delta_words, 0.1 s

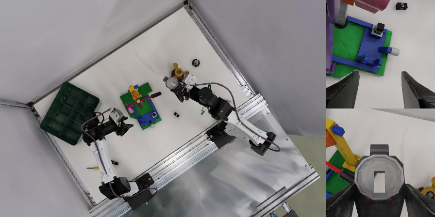R 62 1114 196, -80 29 52, 57 9 82, 58. L -176 1218 27, 78 46 43, 60 -35 -72, 47. Camera 1425, 0 100 8, 100 0 0

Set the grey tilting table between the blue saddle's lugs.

R left 8 down 1 near 36 tipnear 3 ccw 3 tipleft 6 close 41 L right 0 open 1
